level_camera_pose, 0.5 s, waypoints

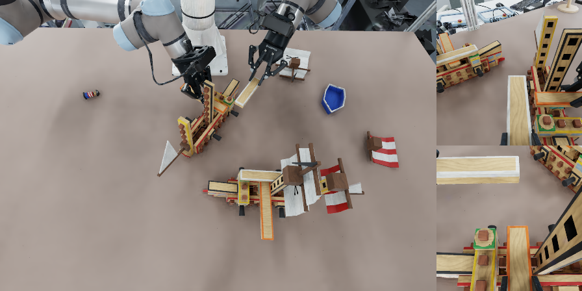R -16 580 456, 43 86 -28, -54 0 -84, 31. L 152 508 480, -38 72 -59, -84 0 54, 31. Camera 704, 4 91 42, 100 -5 0
R496645364543586472446500416031 L538627370462572441416500554031

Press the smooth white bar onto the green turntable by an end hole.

R496646364543586472446500416000 L538627370462572441416500554000
